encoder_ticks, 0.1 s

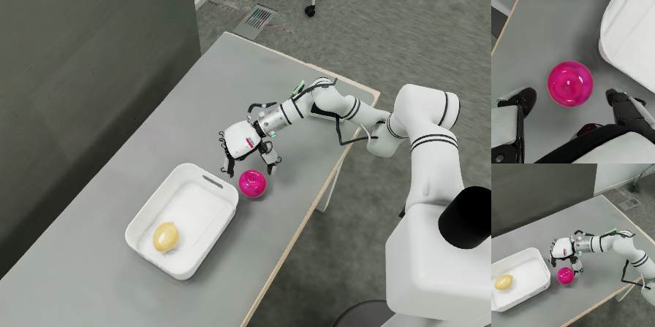R joints 8 -64 -77 109 56 -64 -23, 337 160 82, -16 9 -98, 81 58 -8, 91, tips 39 11 147, 39 129 156, 9 70 85, -9 71 80, -29 73 76. Camera -12 687 1143, 30 -43 -85, -83 -56 0
2138,1323,1168,3290,2682,1325,1785,91,39,11,147,39,129,156,9,70,85,-9,71,80,-29,73,76

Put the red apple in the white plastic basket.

2094,1288,1156,3245,2684,1390,1720,96,39,12,147,39,129,156,9,70,85,-9,71,80,-29,73,76
